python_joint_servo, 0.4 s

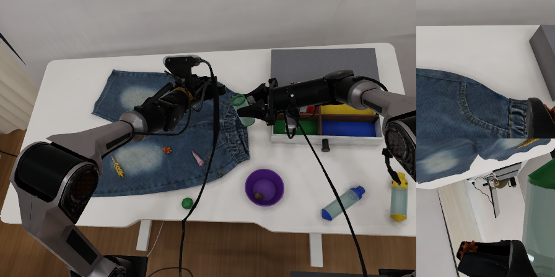R joints 17 130 -83 88 64 67, 394 28 185, 0 95 -32, -96 9 28, 35. L joints -23 107 -59 1 -10 -18, 467 117 195, 75 -32 -58, -21 -94 26, 19. Camera 1 1 856, 41 15 -90, 5 -99 -14
right.servo_j([0.299, 2.266, -1.448, 1.529, 1.111, 1.168])
right.gripper.move(0.035)
left.servo_j([-0.394, 1.868, -1.025, 0.020, -0.178, -0.309])
left.gripper.move(0.019)

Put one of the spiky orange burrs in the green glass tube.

right.gripper.move(0.000)
left.servo_j([-0.499, 1.787, -0.903, -0.059, -0.396, -0.297])
left.gripper.move(0.015)
